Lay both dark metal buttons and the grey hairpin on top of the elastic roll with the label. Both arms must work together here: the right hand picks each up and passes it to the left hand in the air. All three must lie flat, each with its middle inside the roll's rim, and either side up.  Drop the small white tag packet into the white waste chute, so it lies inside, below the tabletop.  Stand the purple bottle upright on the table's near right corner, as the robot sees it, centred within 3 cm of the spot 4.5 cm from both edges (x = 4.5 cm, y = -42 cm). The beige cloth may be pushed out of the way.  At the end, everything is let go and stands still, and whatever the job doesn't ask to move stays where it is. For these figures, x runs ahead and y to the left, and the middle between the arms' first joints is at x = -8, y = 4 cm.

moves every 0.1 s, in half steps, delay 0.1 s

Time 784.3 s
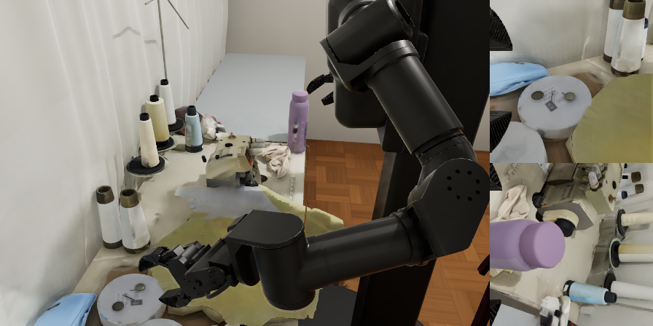C531 R559653609420550467462500593104e637573569 L455659395434564541554577467063e574595376

hold
hold
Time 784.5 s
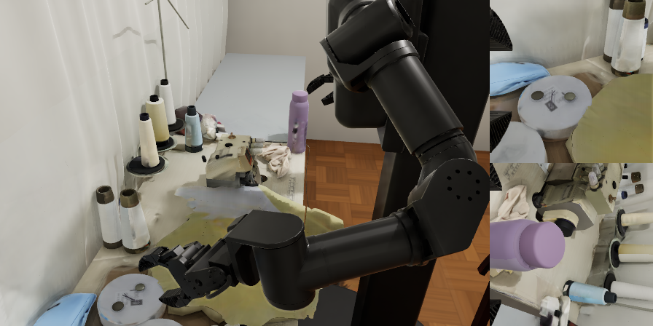C531 R559653609420550467462500593104e637573569 L455659395434564541554577467063e574595376

done
